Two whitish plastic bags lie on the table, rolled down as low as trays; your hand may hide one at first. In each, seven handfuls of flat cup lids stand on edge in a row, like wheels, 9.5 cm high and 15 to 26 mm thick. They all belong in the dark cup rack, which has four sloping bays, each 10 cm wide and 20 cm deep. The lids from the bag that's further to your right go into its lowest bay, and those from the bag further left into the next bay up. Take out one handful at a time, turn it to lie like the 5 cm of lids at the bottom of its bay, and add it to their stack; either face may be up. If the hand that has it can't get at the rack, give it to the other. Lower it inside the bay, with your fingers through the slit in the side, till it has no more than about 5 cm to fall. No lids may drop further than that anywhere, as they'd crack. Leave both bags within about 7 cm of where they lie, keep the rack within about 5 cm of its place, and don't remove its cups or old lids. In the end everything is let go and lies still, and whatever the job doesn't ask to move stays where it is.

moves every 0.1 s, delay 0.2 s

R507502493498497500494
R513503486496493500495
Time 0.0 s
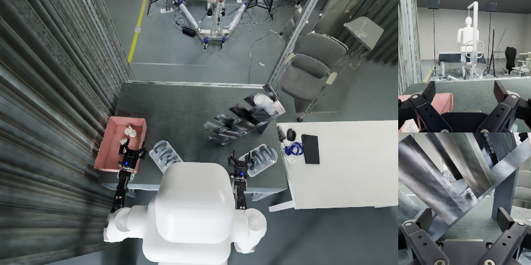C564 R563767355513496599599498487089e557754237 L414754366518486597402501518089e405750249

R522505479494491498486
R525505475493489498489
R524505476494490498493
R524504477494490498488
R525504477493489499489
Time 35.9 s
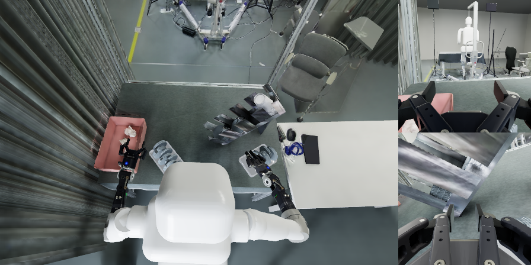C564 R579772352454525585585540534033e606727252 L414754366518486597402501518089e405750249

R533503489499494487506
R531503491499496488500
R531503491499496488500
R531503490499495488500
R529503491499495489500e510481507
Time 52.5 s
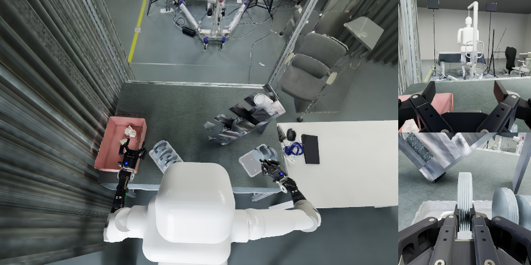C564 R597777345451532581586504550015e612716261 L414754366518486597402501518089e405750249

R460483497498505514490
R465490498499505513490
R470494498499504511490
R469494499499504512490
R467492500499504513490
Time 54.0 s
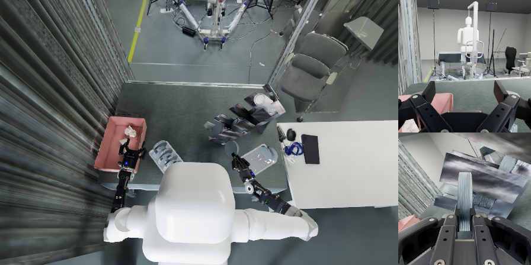C564 R549758346461507592575561527015e607725254 L414754366518486597402501518089e405750249

R474487499499504511490
R477487500500504510490
R480488500500503509490
R483491500499502507490
R487492501500502506490
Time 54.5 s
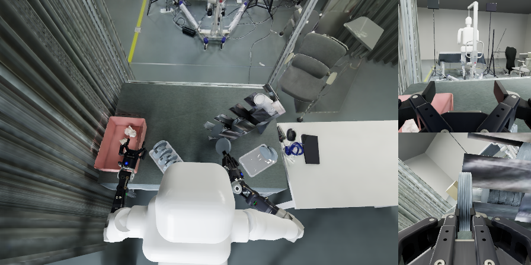C564 R536752346468502595564574521015e599735252 L414754366518486597402501518089e405750249

R485490500500503507490
R481488500499503508490
R487491500500502506490
R496496501
hold
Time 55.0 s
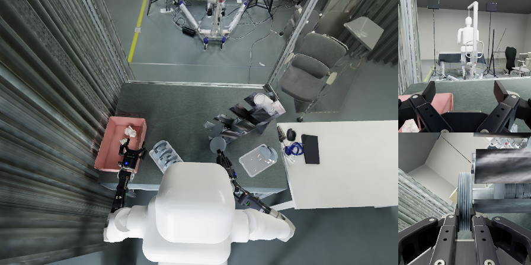C564 R529747347472499596556581518015e593740253 L414754366518486597402501518089e405750249

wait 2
R495499510499498500490
R491498519498497499490
R488495527498498499490
R487495532499498500490
R489495527500498500490
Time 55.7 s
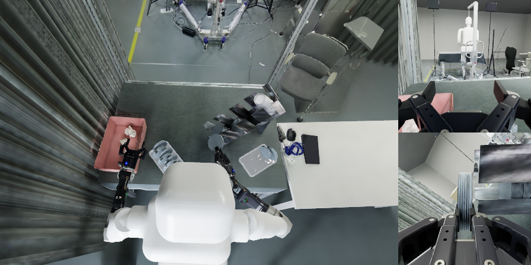C564 R526747353469502595557581517015e590742259 L414754366518486597402501518089e405750249

R489495528
R487496532
R490496522
R494501521
R496507527
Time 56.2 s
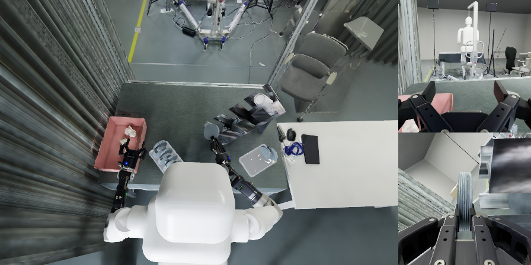C564 R521744368468502595556581518015e584744270 L414754366518486597402501518089e405750249

R504512521
R513519510e497502498
R519527506e500502493
R521530506
R515519505
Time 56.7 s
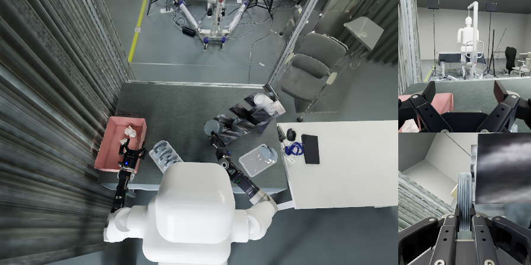C564 R524753376467502594556581518015e581745274 L414754366518486597402501518089e405750249

R509510503
R506506502
R504504501500500500514
R503501500500500500513
R502500500500500500511
